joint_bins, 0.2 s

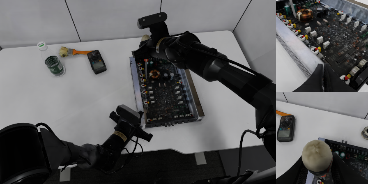R joints 29 99 -75 -14 24 18, 441 -98 242, 70 28 -66, 34 -94 -3, 28. L joints -68 120 -44 -37 -50 15, 272 -61 62, 72 -53 -45, -60 -80 0, 0. Camera 16 -33 700, 48 -4 -87, -9 -100 0

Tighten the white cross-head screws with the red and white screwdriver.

116 131 125 198 133 39 0 128 128 128 128 128 128 0
